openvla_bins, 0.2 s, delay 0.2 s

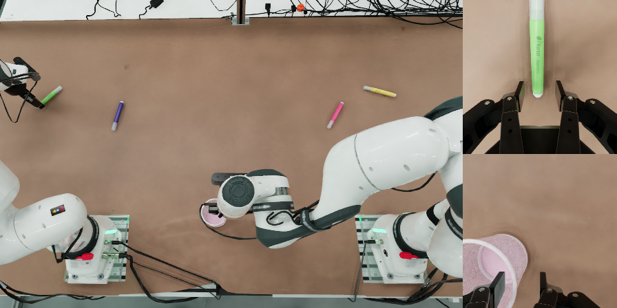R -7 197 936, -7 31 95, 100 3 7, 40. L -816 -215 1164, 2 33 94, 77 60 -23, 45. Camera 1044, -1 -33 -95

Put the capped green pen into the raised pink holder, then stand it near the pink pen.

128 129 129 128 128 128 116 128 128 129 128 128 128 131
